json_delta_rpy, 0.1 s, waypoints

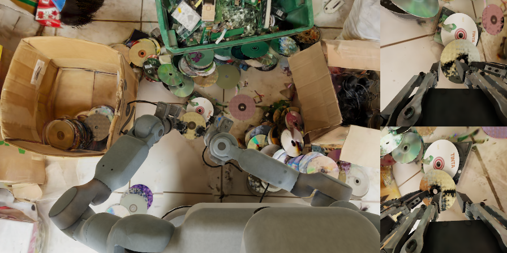R 356 93 61, 34 23 -91, -36 -86 -36, 36. L 391 172 60, 25 -36 -90, -36 -90 26, 37. Camera 136 131 1347, 18 1 -98, 0 -100 -1

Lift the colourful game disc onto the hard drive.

{"right": {"position": {"x": 19.1, "y": -4.7, "z": 5.4}, "rotation": {"roll": 0.8, "pitch": -0.5, "yaw": 0.1}, "grip": 0.35}, "left": {"position": {"x": 13.4, "y": -14.3, "z": 0.4}, "rotation": {"roll": -0.8, "pitch": 0.5, "yaw": -0.7}}}
